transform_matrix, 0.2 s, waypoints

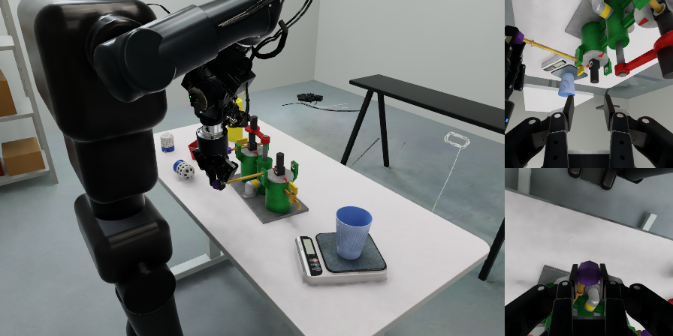R 232 -57 135, 12 13 -98, -31 95 9, 29. L 339 39 272, 31 -64 -71, 90 43 1, 39. Camera -171 -833 652, 48 73 -48, 84 -55 0
right matrix: -0.942 -0.311 0.124 0.232 -0.295 0.946 0.131 -0.057 -0.158 0.087 -0.984 0.135; gripper: 0.029
left matrix: -0.301 0.902 0.311 0.339 0.638 0.433 -0.637 0.039 -0.709 0.006 -0.705 0.272; gripper: 0.039

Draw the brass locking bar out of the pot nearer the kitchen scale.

right matrix: -0.964 -0.239 0.118 0.201 -0.226 0.968 0.110 -0.064 -0.141 0.079 -0.987 0.132; gripper: 0.000
left matrix: -0.301 0.901 0.311 0.348 0.638 0.433 -0.637 0.026 -0.709 0.006 -0.705 0.265; gripper: 0.038
